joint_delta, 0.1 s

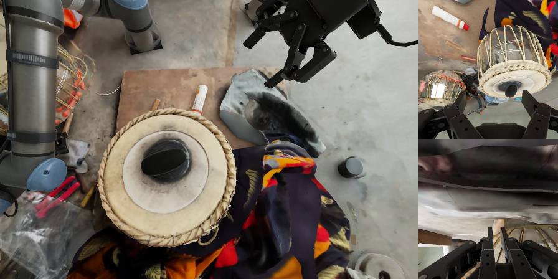R joints -115 -138 -72 -114 84 -5, 385 -636 30, -77 25 -59, -30 -95 0, 14. L joints -93 -101 -73 -90 51 -100, 575 -62 442, 4 -64 -77, 100 7 0, 84. Camera 795 -213 755, -33 10 -94, 27 96 1

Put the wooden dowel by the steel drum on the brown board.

R505497509492504503486 L500500500500500500501
